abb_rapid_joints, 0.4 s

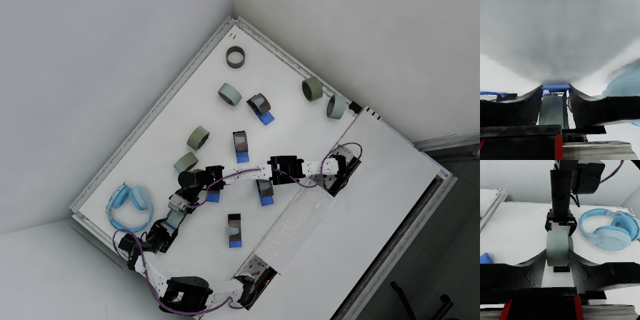R joints 42 147 121 4 -48 -17, 392 234 119, -7 96 -26, 100 7 0, 48. L joints 15 128 89 -55 19 -77, 395 324 11, 2 -34 -94, 100 6 -1, 54. Camera 292 -6 1184, 4 -6 -100, -78 -62 1
T_ROB_R: MoveAbsJ [42.3,146.7,121.0,3.8,-48.0,-17.1], vmax, fine, tool0;
T_ROB_R: g_MoveTo 48.0;
T_ROB_L: MoveAbsJ [15.3,127.9,89.0,-55.3,19.1,-77.2], vmax, fine, tool0;
T_ROB_L: g_MoveTo 54.0;

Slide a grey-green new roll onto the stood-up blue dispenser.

T_ROB_R: MoveAbsJ [41.2,150.0,126.9,0.0,-49.0,-17.8], vmax, fine, tool0;
T_ROB_R: g_MoveTo 30.1;
T_ROB_L: MoveAbsJ [15.3,127.9,89.0,-55.2,19.1,-77.2], vmax, fine, tool0;
T_ROB_L: g_MoveTo 29.9;
